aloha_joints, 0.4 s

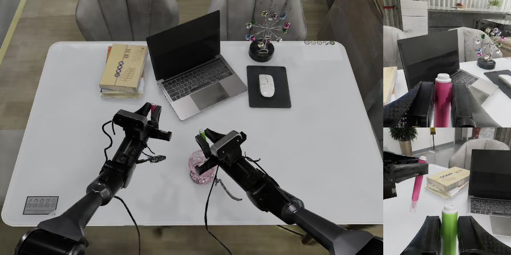R joints 34 89 -48 -4 -31 6, 374 -20 233, 78 59 -20, 60 -80 -1, 13. L joints -21 102 -55 7 -32 -10, 463 121 236, 93 -35 -11, -36 -93 0, 14. Camera 11 29 955, 48 -2 -88, -3 -100 1
[-0.362, 1.782, -0.967, 0.126, -0.563, -0.172, 0.15, 0.588, 1.553, -0.832, -0.069, -0.535, 0.109, 0.15]

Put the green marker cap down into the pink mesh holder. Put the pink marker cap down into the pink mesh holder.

[-0.362, 1.782, -0.968, 0.126, -0.563, -0.171, 0.08, 0.594, 1.765, -0.707, -0.035, -0.861, 0.068, 0.08]
